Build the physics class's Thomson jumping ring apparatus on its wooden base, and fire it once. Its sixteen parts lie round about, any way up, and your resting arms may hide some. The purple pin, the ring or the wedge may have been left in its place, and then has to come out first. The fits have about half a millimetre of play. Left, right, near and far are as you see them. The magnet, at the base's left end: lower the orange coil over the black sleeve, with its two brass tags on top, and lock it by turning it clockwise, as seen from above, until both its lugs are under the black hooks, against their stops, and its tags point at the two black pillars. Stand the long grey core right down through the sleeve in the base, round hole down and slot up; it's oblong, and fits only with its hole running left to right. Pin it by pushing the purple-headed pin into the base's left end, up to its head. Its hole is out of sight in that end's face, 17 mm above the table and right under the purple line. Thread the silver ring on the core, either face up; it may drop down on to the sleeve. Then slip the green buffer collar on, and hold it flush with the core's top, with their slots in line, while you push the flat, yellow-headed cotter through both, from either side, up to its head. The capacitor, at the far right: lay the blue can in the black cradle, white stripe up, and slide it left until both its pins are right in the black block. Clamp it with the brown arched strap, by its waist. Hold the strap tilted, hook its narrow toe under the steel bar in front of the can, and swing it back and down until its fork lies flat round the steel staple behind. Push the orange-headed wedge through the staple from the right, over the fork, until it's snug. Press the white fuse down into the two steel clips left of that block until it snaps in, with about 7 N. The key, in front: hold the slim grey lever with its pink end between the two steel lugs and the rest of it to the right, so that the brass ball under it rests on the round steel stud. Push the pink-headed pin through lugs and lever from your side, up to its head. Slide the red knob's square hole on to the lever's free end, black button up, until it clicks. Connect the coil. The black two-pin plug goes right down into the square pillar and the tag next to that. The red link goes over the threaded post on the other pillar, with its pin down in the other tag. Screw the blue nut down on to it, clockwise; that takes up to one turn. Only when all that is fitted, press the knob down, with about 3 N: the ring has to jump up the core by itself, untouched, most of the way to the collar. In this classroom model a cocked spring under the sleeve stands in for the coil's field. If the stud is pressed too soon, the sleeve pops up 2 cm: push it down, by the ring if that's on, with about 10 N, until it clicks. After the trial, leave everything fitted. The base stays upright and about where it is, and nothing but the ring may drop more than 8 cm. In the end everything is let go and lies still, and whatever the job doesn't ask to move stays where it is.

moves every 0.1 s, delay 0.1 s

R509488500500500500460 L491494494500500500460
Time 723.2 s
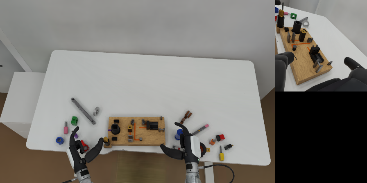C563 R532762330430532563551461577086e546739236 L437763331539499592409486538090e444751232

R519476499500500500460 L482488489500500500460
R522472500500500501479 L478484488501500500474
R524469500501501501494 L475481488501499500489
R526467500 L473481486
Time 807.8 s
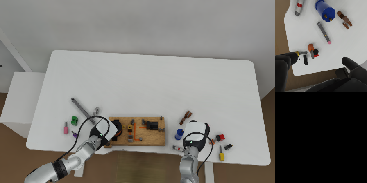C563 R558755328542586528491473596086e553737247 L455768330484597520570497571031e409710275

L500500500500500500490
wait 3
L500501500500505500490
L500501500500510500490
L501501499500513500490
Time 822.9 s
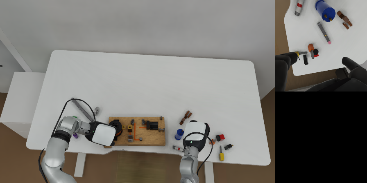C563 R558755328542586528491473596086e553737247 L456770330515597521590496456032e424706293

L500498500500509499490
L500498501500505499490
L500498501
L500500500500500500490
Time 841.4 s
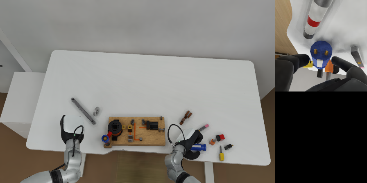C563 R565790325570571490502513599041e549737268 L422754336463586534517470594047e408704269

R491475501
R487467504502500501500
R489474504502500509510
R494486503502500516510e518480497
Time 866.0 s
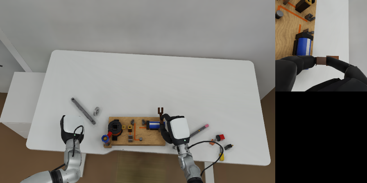C563 R523768349449559563496425566017e549740260 L422754336463586534517470594048e408704269

R505503503501502502490
R505500502501503503490
R505497503501503503490
R505495503501503503490
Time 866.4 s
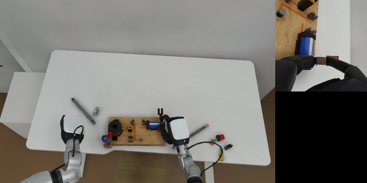C563 R523770349449558563496425566017e548740261 L422754336463586534517470594049e408704269

R506496503501503502490
R506496503501502502490
R505497503500502502490
R505497502
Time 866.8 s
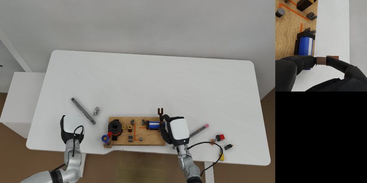C563 R524770349449558564497425566017e548740261 L422754336463586534517470594049e408704269

R504497502
hold
hold
hold
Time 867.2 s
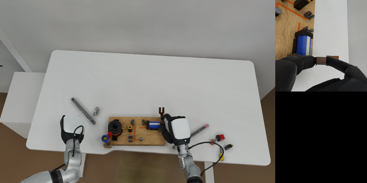C563 R524769349450557565499425566017e548740260 L422754336463586534517470594049e408704269

R500503499500501500490
R499505498500502499490
R499506496
R497506495
R496505495
R496506494
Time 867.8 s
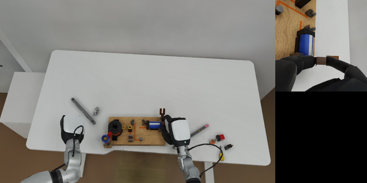C563 R525771348451557566500425566017e547741259 L422754336463586534517470594049e408704269

R497507493
R497508493
R496508493
R496507492
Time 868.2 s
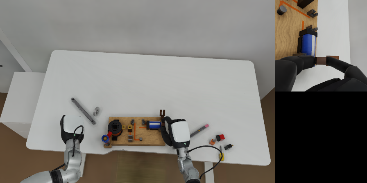C563 R525772347452557566500424565017e547741259 L422754336463586534517470594049e408704269

R497506492
R497505493
R497504495
R497503496
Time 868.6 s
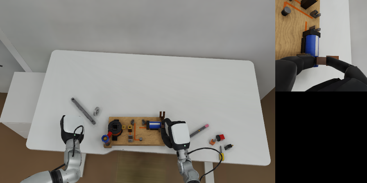C563 R525773345451557566500424565017e547741258 L422754336463586534517470594049e408704269

R498504497
R498503497
R498503497
R497503498
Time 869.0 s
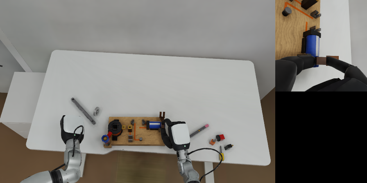C563 R525773345451557566500424565017e547741258 L422754336463586534517470594049e408704269

R498502498
R498501499
R498501499
hold
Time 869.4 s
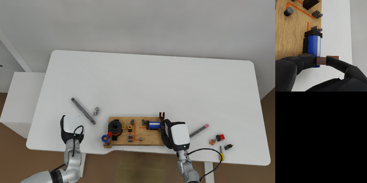C563 R524774345452558566499424566017e548741257 L422754336463586534517470594049e408704269

hold
R499500501491500500490
R499500502483500500490
R499497505479500501490
R499496507479501501490
R500497507480501501490
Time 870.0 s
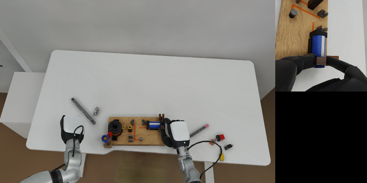C563 R524775345452574548498445583017e550739257 L422754336463586534517470594049e408704269

R500498507480501501490
R500498507482500501490
R500498506483500501490
R500498506485500501490
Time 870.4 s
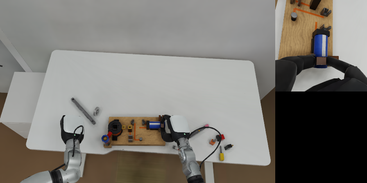C563 R524776347452582530498465594017e551737261 L422754336463586534517470594049e408704269

R500498505487501501490
R500498504489500501490
R500498504491498501490
R500499503493500501490
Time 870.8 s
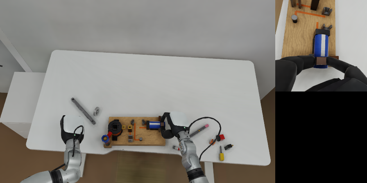C563 R524775348452585520498476597017e552735266 L422754336463586534517470594049e408704269

R501499502494504501490
R500499503492503501490
R500500504490500501490
R500501504489499501490
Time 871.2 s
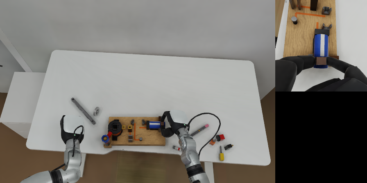C563 R524776349451586513501485599017e551734270 L422754336463586534517470594049e408704269

R500501504489499501490
R500501503490499501490
R499501502492500501490
R499499501497500501490
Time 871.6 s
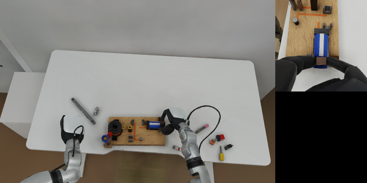C563 R525776350451587503500496600017e551732274 L422754336463586534517470594049e408704269

R499498500500500501490
R499498500
hold
hold
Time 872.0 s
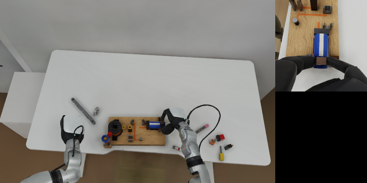C563 R525776350451587503500496600017e550732275 L422754336463586534517470594049e408704269

hold
hold
hold
hold
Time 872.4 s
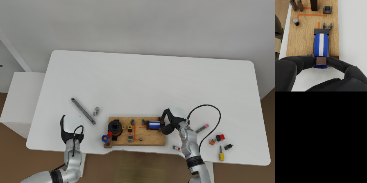C563 R524776350450587503500497600020e550732275 L422754336463586534517470594049e408704269

R499500500500500500540
R500501500500500500540
R500501500500500500524
R502501500500501499507
R502502500
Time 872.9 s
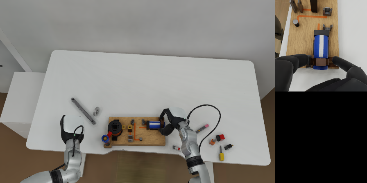C563 R523776349449586502499497600045e550732275 L422754336463586534517470594049e408704269

R503501501
R504501502
R504501502
R504501501
R503501501
R503493501
R503487501
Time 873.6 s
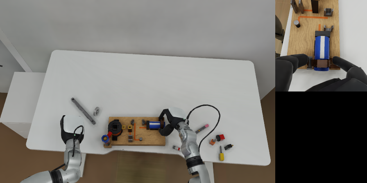C563 R524775349450587503500497600046e551731275 L422754336463586534517470594049e408704269

R507477499499501497500
R510469498498501495500
R521472496496504490482
R529480494494507486482
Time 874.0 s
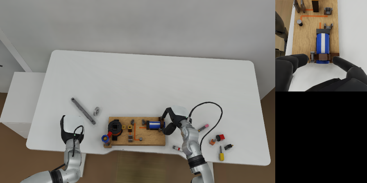C563 R528768348456590500502501600043e553728276 L422754336463586534517470594049e408704269

R536489492492508483493
R537495491491508482500
R539499491491508482500
R540500491491509481500
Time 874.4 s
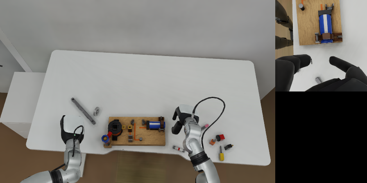C563 R540765345474596494512510599034e556722278 L422754336463586534517470594049e408704269

R541502491491509481500
R543503491491510481500
R544505490491510481500
R545506491491510480500
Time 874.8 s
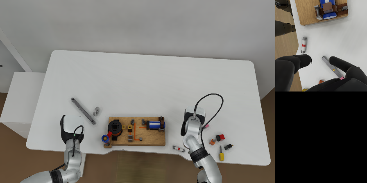C563 R552766342494599484524517596034e555718281 L422754336463586534517470594049e408704269

R545508491491509480500
R545509491491509480500
R545511490491509480500
R545512490490510480500
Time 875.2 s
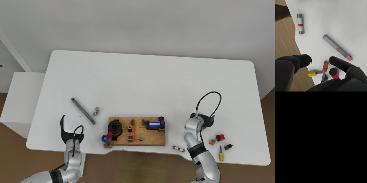C563 R565769339513595473537521591034e553718284 L422754336463586534517470594049e408704269

R543513490491509481500
R539512491492508483500
R534510492494506485500
R524504495496504489500
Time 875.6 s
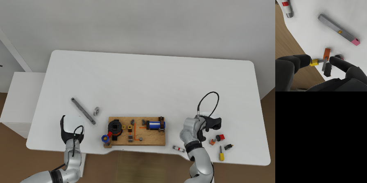C563 R575775336525589462548523585034e548720287 L422754336463586534517470594049e408704269

R519504496498502492500
R515505497498501494500
R513507497498501494500
R513506496498502495500
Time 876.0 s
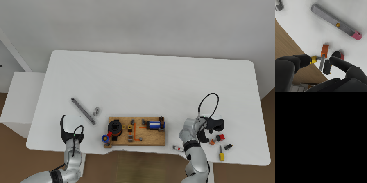C563 R578779335529587460551522583034e545721289 L422754336463586534517470594049e408704269

R512503497499501495500
R510502498499500496500
R508503498499500497500
R507505496
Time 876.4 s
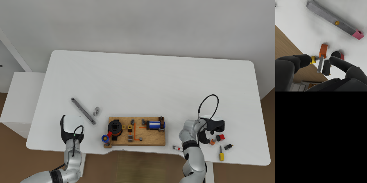C563 R580780335531586460551521583034e544723289 L422754336463586534517470594049e408704269

R507505495
R506502496
R506501497
R506499497
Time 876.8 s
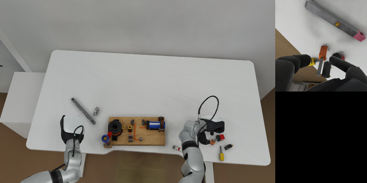C563 R580782334531586459552521583034e543723290 L422754336463586534517470594049e408704269

R506499497
R505497498
R506498498
R505497498
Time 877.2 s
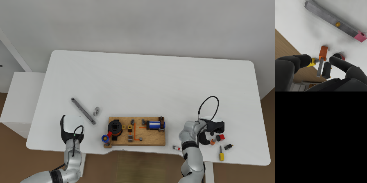C563 R581782334531586459552521583034e543724290 L422754336463586534517470594049e408704269

R504498499
R502498501
hold
hold
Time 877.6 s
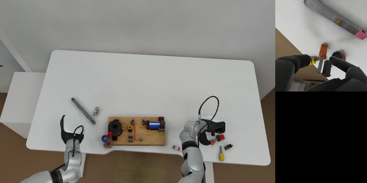C563 R582782334532585458552521582034e542724290 L422754336463586534517470594049e408704269

hold
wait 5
R503511496
R506521493
R506519492
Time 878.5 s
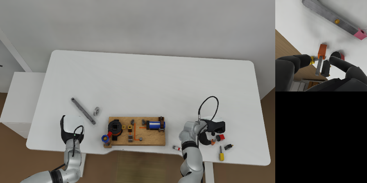C563 R582784334534585460550520584033e541724290 L422754336463586534517470594049e408704269

R506516490
R506514490
R504513491
R502510493
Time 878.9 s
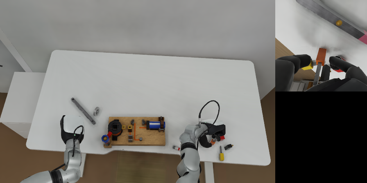C563 R584789332533585459551520583033e539726290 L422754336463586534517470594049e408704269

R501506494
R501504496
R500504496499501502469
R501503496499501502469
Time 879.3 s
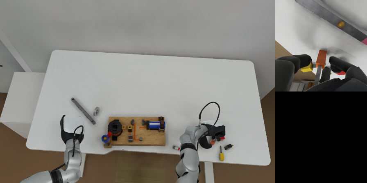C563 R584790331533585459551521584004e539726290 L422754336463586534517470594049e408704269

R500502497
R501501497
R500501498
R500501498
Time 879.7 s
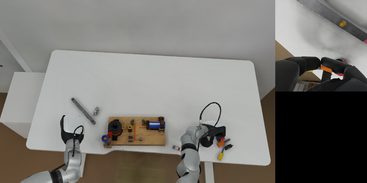C563 R584790331532585459551521583000e539726290 L422754336463586534517470594049e408704269

hold
hold
R501498499
R500495500
R500489501
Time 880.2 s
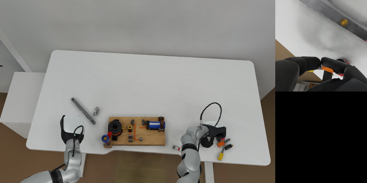C563 R584790330530586458552522582000e541726289 L422754336463586534517470594049e408704269

R500485502
R500483502501499498500
R498483503
R498489503
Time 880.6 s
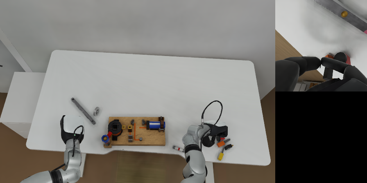C563 R584784330531585458552521583000e545725287 L422754336463586534517470594049e408704269

R499494502
R500498501
R500498502
R501498501
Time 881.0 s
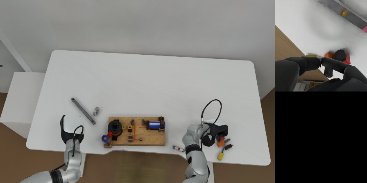C563 R584783330532585458552521583000e546724286 L422754336463586534517470594049e408704269

R501498501
hold
hold
hold
